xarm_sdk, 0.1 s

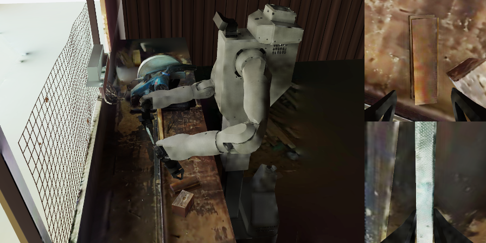R 562 -229 12, 0 -4 -100, 98 22 -1, 19. L 404 375 133, -36 -12 -93, -33 94 0, 62. Camera 515 1646 1337, -9 -82 -56, -99 10 0
right.set_servo_cartesian([561.6, -228.6, 12.1, -179.2, 2.3, 102.8])
right.set_gripper_position(180)
left.set_servo_cartesian([404.0, 374.6, 132.9, 180.0, -22.3, -160.9])
left.set_gripper_position(586)

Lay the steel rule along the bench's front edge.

right.set_servo_cartesian([564.0, -226.5, 27.6, -179.5, 2.1, 103.1])
right.set_gripper_position(147)
left.set_servo_cartesian([404.2, 374.6, 132.9, 179.9, -22.3, -160.7])
left.set_gripper_position(601)
